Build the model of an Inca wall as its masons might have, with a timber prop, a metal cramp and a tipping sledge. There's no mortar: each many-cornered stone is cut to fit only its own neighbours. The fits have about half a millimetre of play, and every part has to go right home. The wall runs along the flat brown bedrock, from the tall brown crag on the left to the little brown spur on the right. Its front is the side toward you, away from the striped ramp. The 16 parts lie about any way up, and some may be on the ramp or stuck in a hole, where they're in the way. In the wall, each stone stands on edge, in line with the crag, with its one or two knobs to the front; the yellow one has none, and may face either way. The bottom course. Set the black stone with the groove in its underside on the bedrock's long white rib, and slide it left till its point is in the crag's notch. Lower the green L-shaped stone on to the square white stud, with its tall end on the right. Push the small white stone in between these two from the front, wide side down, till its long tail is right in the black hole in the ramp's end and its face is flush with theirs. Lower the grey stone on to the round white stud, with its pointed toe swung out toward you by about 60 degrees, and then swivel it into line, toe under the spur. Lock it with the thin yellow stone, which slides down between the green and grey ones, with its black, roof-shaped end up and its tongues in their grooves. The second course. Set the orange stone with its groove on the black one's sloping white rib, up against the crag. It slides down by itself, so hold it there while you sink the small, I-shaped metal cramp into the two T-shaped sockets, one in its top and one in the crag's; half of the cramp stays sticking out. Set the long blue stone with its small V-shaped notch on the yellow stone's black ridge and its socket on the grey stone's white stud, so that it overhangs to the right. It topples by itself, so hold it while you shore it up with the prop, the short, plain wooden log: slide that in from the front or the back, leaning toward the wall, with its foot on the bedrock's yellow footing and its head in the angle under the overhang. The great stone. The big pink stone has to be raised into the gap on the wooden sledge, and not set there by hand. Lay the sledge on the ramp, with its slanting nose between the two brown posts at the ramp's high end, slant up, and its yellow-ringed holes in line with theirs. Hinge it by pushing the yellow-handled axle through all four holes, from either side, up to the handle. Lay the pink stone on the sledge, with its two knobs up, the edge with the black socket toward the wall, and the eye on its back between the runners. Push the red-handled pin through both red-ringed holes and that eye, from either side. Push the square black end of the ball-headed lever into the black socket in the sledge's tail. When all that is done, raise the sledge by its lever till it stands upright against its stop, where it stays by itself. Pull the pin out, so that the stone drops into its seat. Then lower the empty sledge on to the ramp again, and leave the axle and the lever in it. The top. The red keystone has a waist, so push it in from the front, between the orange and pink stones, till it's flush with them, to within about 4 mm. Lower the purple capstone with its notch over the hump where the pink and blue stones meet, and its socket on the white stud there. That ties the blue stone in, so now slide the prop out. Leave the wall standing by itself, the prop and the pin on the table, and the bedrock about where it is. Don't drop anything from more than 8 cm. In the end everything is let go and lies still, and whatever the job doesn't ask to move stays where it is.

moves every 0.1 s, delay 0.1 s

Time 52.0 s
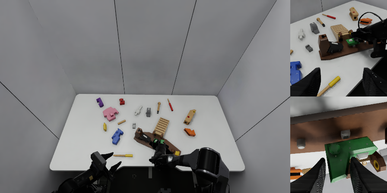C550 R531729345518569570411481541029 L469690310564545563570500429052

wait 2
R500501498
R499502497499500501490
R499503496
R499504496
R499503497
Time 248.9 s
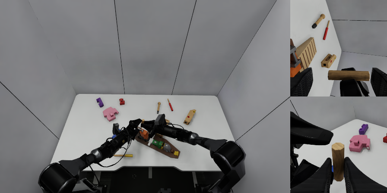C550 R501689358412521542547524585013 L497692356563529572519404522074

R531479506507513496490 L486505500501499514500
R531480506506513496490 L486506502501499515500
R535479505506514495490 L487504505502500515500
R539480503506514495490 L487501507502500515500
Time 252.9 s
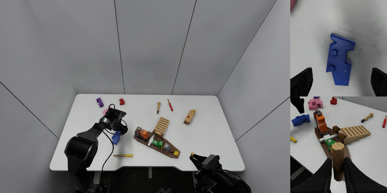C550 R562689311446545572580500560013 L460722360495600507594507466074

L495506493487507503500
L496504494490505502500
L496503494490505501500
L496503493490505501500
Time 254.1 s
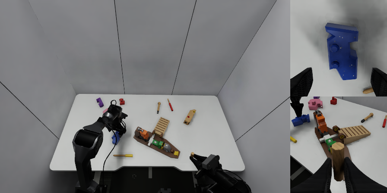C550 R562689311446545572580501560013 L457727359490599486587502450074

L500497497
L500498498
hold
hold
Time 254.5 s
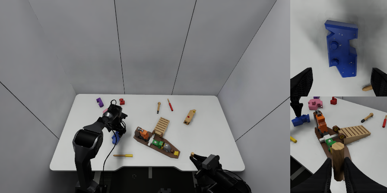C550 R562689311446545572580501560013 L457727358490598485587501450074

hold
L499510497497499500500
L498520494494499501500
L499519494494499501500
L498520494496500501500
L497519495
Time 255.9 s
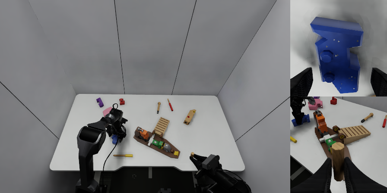C550 R562689311446545572580501560013 L456738354488597477587499451074

L498510498
L498508499
L498506499
L498505499
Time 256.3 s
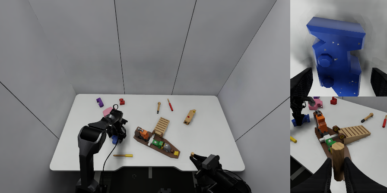C550 R562689311446545572580501560013 L456740354488596476587498451074

L498505499
L498505500
L498504500
L499502500
hold
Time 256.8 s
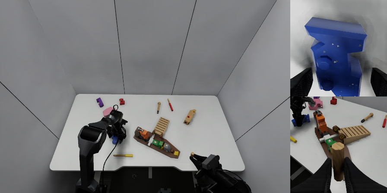C550 R562689311446545572580501560013 L456741354488597477587499451074

hold
hold
L500500500500500500460
L500500500500500500460
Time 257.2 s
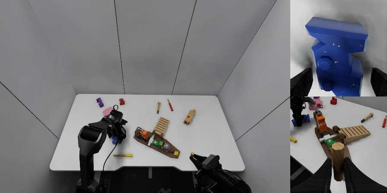C550 R562689311446545572580501560013 L455741354488597477587499451074

L500500500500500500460
L500500500500500500460
L500500500500500500460
L500500500500500500460
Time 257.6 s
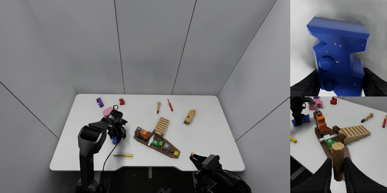C550 R562689311446545572580501560013 L455741354488597477587499451050

L500494500
L500488500
L500482500
L500476500
L500479502
L501484504
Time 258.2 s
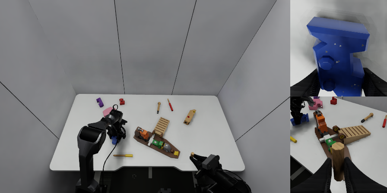C550 R562689311446545572580501560013 L455739353487596475587499451050

L501488504
L501489504
L501490504
L501492503
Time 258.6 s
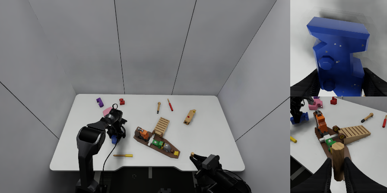C550 R562689311446545572580501560013 L455736353487596476587499451050

L501495502
L501498500
L500499500
hold
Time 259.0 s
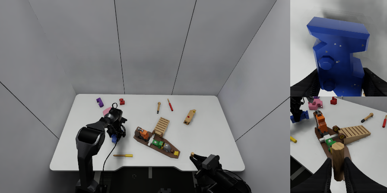C550 R562689311446545572580501560013 L455735354488596477587499451050

hold
L497489506505499499490
L493478512510499499490
L485478523516497500490
L479484531519496502490
L483493526515497502490
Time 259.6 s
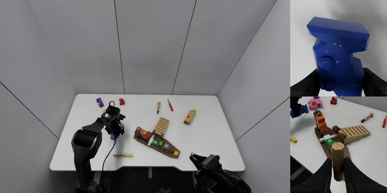C550 R562689311446545572580501560013 L453728358489599487588504453050

L482496527516497502490
L479497530517497502490
L482498527515497502490
L480496530517497502490
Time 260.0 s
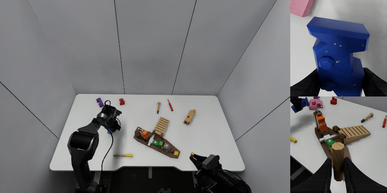C550 R562689311446545572580501560013 L447726367487599504589513457050

L478494533519497502490
L482495529516497501490
L480492531517497501490
L479490533519498501490
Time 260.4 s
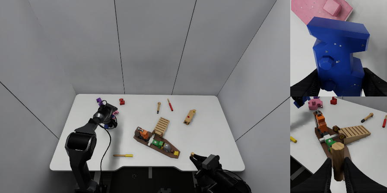C550 R562689311446545572580501560013 L440724377485597520590522462050

L482490528517499501490
L481487530518499501490
L480485532520499501490
L484487528517500501490
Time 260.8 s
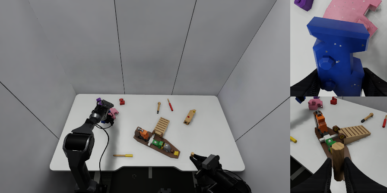C550 R562689311446545572580501560013 L434721386483592536590530468050

L484485530519501500490
L482482532520502500490
L486484528518502499490
L486482530519503499490
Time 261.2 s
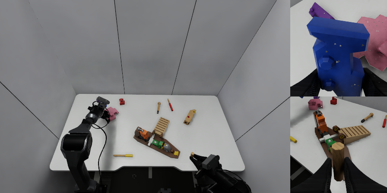C550 R562689311446545572580501560013 L427717395482583552590536474050

L485481533521504499490
L489485527517503499490
L486491525516504499490
L483497526515505499490
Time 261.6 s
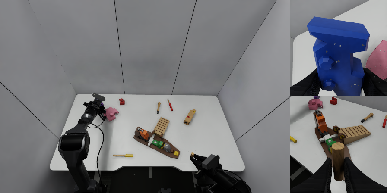C550 R562689311446545572580501560013 L421710404483571568589541479050

L487499527515507497490
L492498526514508496490
L500494526515510495490
L505491526516511494490
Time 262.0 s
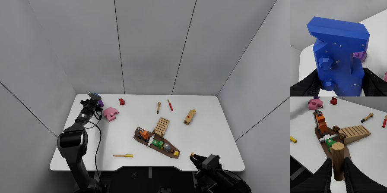C550 R562689311446545572580501560013 L416710411487562577588543480050

L504497527517514492490
L501504527517516490490
L501515522516518488490
L502522516513519486490
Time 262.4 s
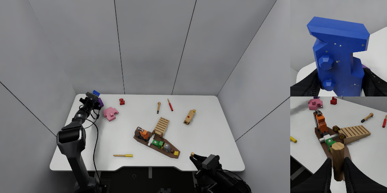C550 R562689311446545572580501560013 L415710418500551586588541476050

L506524508511520484490
L508524502510520482490
L509523493508520481490
L510521488507519481490
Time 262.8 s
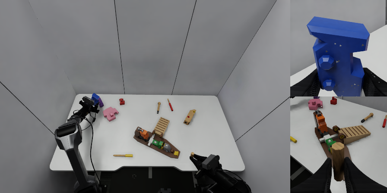C550 R562689311446545572580501560013 L414721421526539588587531461050

L509513490505514485490
L509511492504510489490
L507510494503507491490
L507510494503506492490
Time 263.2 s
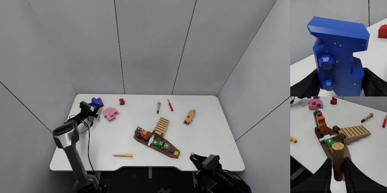C550 R562689311446545572580501560013 L415728418541532585584522451050

L505510495502506492490
L505507495503505493490
L505503497503504494490
L505502498502502495490
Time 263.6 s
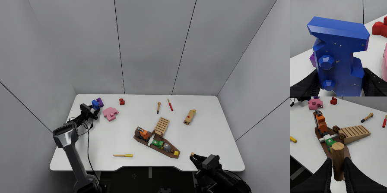C550 R562689311446545572580501560013 L416732416547530583583518447050

L504503499502502496490
L504504499502502496490
L504506499502502496490
L504503499503502496490
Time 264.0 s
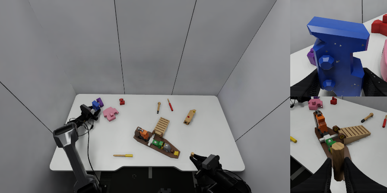C550 R562689311446545572580501560013 L416735416548529583583516447050

L504500500503501497490
L504500499502501497490
L503500499502501497490
L503500499502501496490
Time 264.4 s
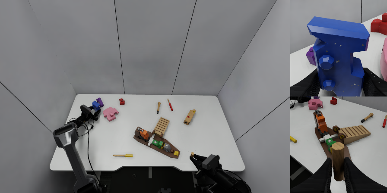C550 R562689311446545572580501560013 L416735416548529583582517446050

L504500499502501496490
L503500499501501497490
hold
hold
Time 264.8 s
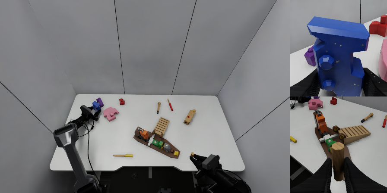C550 R562689311446545572580501560013 L417735416549526583583516446050

hold
hold
hold
L500499500500500500524
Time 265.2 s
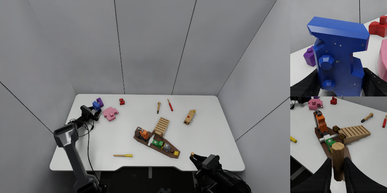C550 R562689311446545572580501560013 L417735416550526583582515446050

L500499501500500500524
L500500501500500500519
L499501500
hold
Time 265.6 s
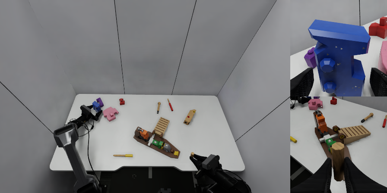C550 R562689311446545572580501560013 L417734416550525583582516445072

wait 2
L493499488
L487496477
L482482468
L481468465
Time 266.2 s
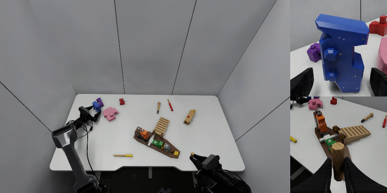C550 R562689311446545572580501560013 L414734412549526583583514447072

L488449476
L496437488
L502433501498498500500
L505435510495495501500
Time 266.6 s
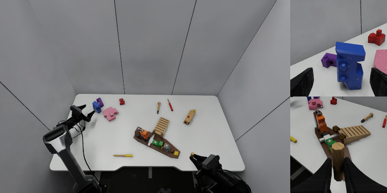C550 R562689311446545572580501560013 L409717406549525584583516447072

L503453522491488501500
L501469533490482501500
L500485525492486501500
L499492525493484500500
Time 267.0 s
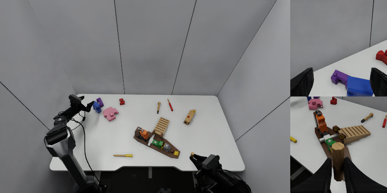C550 R562689311446545572580501560013 L410702413538532587589513456072

L497492529494481499500
L497489532494477498500
L499485531495476497500
L500486525496475496500
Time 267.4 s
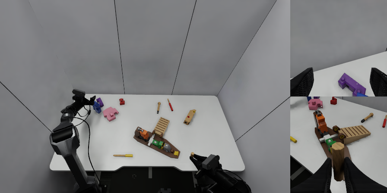C550 R562689311446545572580501560013 L410702422521539589596509473072

L500487521496475495500
L501490516496475494500
L502492512497475493500
L504496506497475493500
